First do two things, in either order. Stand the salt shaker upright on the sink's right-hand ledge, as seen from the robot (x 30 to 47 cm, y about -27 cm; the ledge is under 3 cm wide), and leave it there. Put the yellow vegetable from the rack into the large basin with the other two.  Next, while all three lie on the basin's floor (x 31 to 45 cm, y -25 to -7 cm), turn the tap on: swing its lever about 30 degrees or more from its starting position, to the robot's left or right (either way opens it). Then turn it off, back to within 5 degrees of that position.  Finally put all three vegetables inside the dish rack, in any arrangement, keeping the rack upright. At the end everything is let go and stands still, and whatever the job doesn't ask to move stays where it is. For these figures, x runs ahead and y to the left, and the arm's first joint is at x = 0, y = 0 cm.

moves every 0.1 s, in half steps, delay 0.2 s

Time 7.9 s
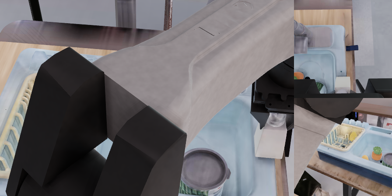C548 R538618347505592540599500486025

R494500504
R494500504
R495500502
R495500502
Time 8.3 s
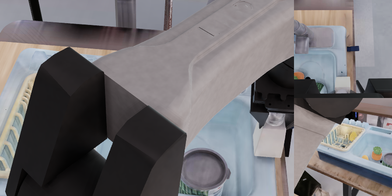C548 R538618348505591541599501487025

R496500500
hold
hold
R497500501497502501518
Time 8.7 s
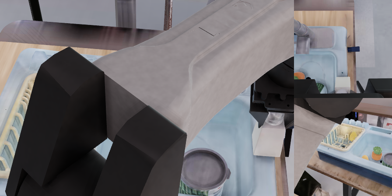C548 R538618348504591541599501487025

R497500501497502501518
R498500499497502501515
R506500492
R510480482496504498500
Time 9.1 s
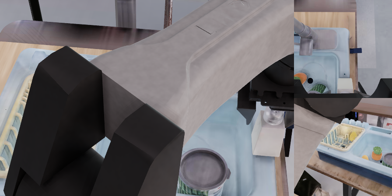C548 R536618350502591542599503489044

R507458479
R497422481500512496500
R493392482503520493500
R463412504509548489500
